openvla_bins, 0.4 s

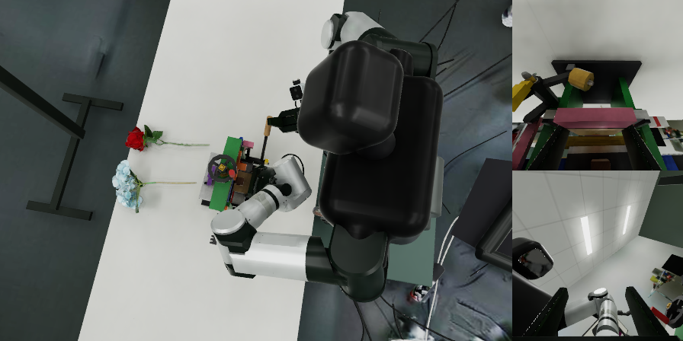R 76 -135 898, -67 7 -74, -73 6 68, 79. L -17 45 1137, -49 8 87, -23 95 -22, 70. Camera 1250, 0 -22 -97

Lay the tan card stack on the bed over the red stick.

128 128 128 128 128 128 231 127 128 130 128 128 128 83
